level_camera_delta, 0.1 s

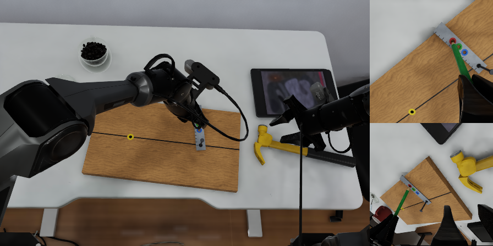R 267 710 315, -49 86 13, 59 44 -68, 45. L 33 715 358, 15 98 16, 73 0 -69, 9. Camera 844, 4 91 42, 100 -4 0

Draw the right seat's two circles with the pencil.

R500500500500500500501 L464502489500496501491
